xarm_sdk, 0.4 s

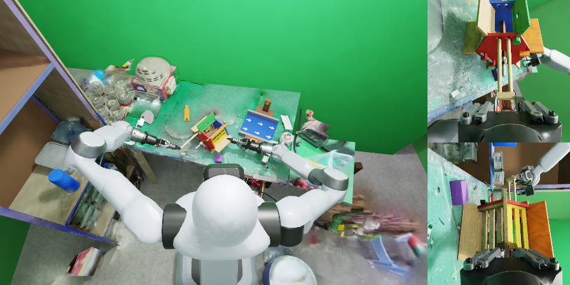R 517 -74 95, 33 95 0, 0 0 100, 6. L 448 195 127, -13 -90 -42, -34 -36 87, 31. Camera -128 30 1247, 48 -2 -88, -2 -100 1
right.set_servo_cartesian([517.4, -74.3, 94.9, 90.0, -0.1, 161.0])
right.set_gripper_position(56)
left.set_servo_cartesian([448.4, 194.8, 126.6, 115.8, -15.1, -15.6])
left.set_gripper_position(295)

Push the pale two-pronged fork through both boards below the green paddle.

right.set_servo_cartesian([517.6, -74.4, 94.9, 89.9, -0.2, 161.0])
right.set_gripper_position(0)
left.set_servo_cartesian([455.1, 187.1, 125.3, 115.8, -14.9, -15.8])
left.set_gripper_position(166)
